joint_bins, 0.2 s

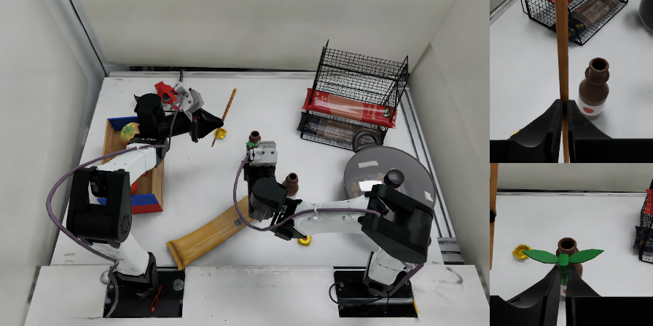R joints 67 98 48 55 65 -4, 305 8 202, 100 2 3, 2 -100 0, 7. L joints -6 95 54 29 61 10, 404 114 194, 38 -92 -9, -92 -38 1, 6. Camera -155 46 951, 49 -1 -87, 0 -100 1

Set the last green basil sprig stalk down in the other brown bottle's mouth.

128 128 128 128 128 128 0 128 128 128 128 128 128 0
